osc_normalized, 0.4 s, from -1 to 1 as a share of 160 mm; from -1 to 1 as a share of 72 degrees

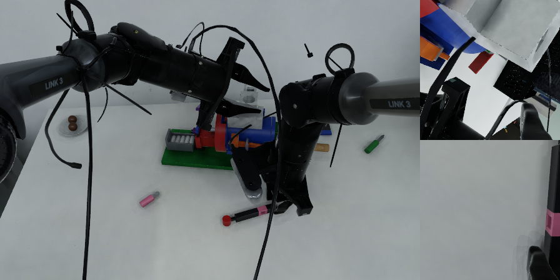R 337 -68 26, -4 12 -99, 96 27 -1, 23. L 433 -36 182, 21 -80 -57, 50 -41 76, 28. Camera -12 20 547, 69 4 -72, 0 -100 -5

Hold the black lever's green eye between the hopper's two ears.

[0.000, 0.005, -0.042, 0.000, 0.000, 0.000, 0.53, 0.000, 0.000, 0.000, 0.000, 0.000, 0.000, 0.41]
